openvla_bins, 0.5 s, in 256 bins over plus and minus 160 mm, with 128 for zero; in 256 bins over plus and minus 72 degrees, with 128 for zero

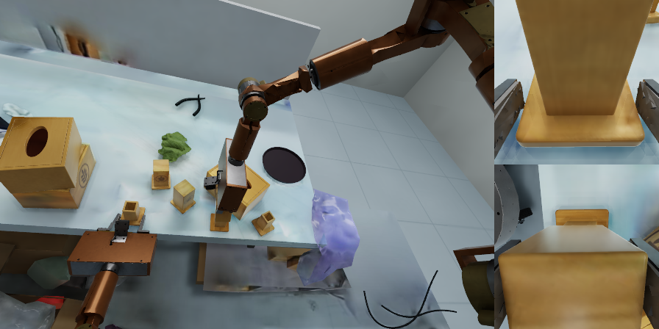R -70 98 616, -30 71 64, -7 -68 73, 42. L -307 146 620, -15 -48 86, 97 12 23, 54. Base. Head -27 53. Camera 642, 25 -63 -74

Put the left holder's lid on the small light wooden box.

129 131 130 134 124 134 115 129 129 128 128 128 127 213 128 128 128 128 128
